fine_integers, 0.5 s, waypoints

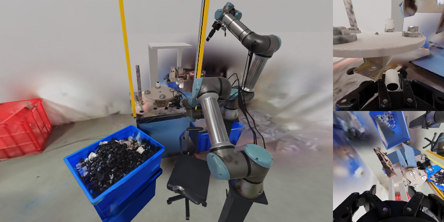R 259 -721 1181, 49 -1 -87, 0 100 -1, 88. L 521 -368 650, 68 -59 -44, -65 -76 0, 38. Camera 292 887 1325, 19 -84 -51, -98 -22 0
25897,-72057,118127,-68,26308,-130,8758,52101,-36784,64994,22450,-8312,13913,3792

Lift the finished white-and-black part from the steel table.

25645,-71303,117548,-105,26438,310,7560,48519,-33329,67123,22503,-8215,13959,86
